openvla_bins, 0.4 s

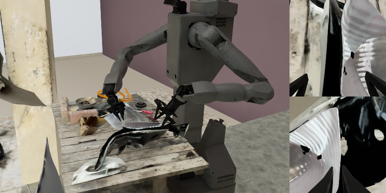R -135 130 1758, 39 76 -53, -89 46 1, 14. L 80 139 1646, -61 77 18, -33 -46 83, 89. Camera 894, 0 -94 -34

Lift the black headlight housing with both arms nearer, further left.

129 128 128 128 128 129 40 128 128 128 129 128 128 253
